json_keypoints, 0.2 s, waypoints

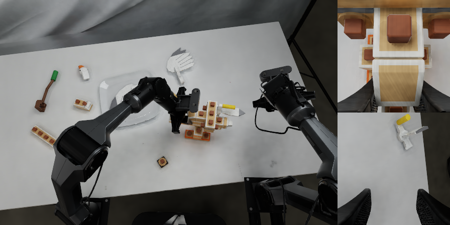R 255 -380 171, 18 -49 -86, -16 -87 46, 48. L 274 -79 99, -13 -47 -87, -96 27 0, 31. Camera -20 -13 840, 40 1 -92, -11 -99 -6
{"right": {"points": [233.3, -322.1, 273.4, 260.5, -350.6, 155.0, 249.5, -410.3, 186.6]}, "left": {"points": [289.6, -22.2, 204.0, 249.4, -72.0, 99.3, 298.5, -86.0, 99.5]}}

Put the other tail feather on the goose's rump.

{"right": {"points": [232.9, -328.9, 263.6, 252.7, -366.5, 146.1, 254.0, -424.1, 185.5]}, "left": {"points": [288.6, -22.1, 203.8, 264.4, -76.1, 99.0, 283.6, -81.4, 99.2]}}
